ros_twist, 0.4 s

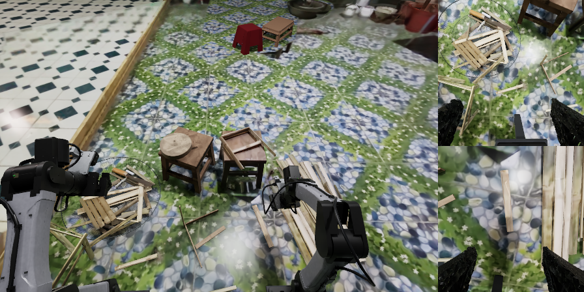R 339 -318 316, 21 3 -98, 14 -99 0, 70. L 278 356 599, 47 1 -88, -2 -100 -2, 94. Camera -86 -13 1187, 67 -4 -74, -3 -100 2

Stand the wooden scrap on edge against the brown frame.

right_twist: {linear: {x: 0.023, y: 0.013, z: -0.110}, angular: {x: -0.01, y: 0.06, z: 0.03}}
right_gripper: {position: 0.070}
left_twist: {linear: {x: 0.000, y: 0.000, z: 0.000}, angular: {x: 0.00, y: 0.00, z: 0.00}}
left_gripper: {position: 0.094}
